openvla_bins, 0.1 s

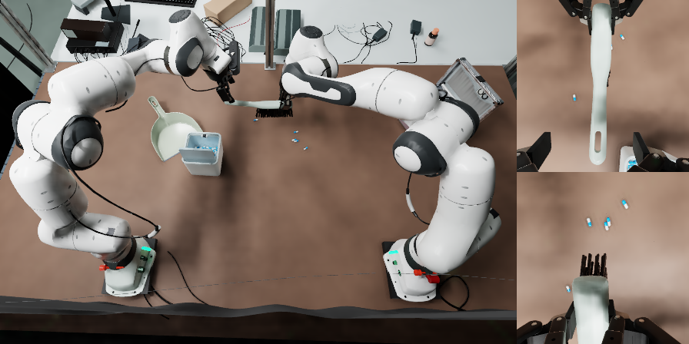R 90 -266 1225, -18 43 89, 1 90 -44, 37. L -96 -298 1164, 36 40 85, 2 90 -43, 90. Camera 1233, -2 -43 -90

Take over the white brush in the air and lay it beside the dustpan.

127 128 128 128 128 128 0 129 129 128 128 129 130 255
